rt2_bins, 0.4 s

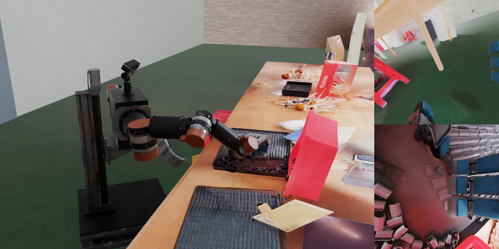R 663 -425 29, 9 3 -100, -99 -7 -10, 5, tips -98 -69 133, -88 -95 124, -54 -94 103, -29 -110 99. L 458 434 -301, 88 28 -38, 27 -96 -7, 144, tips -104 36 147, -157 204 127, -126 221 126, -95 234 127. Base. Head -33 30. Camera -207 -1996 854, 28 90 -34, 95 -30 0

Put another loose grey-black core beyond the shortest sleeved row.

0 128 128 126 128 128 128 230 128 128 128 128 128 128 122 117 140 122 117 141 128 128 128 128 128 128 2 128 128 128 128 128 128 128 128 128 128 128 128 128 128 128 128 128
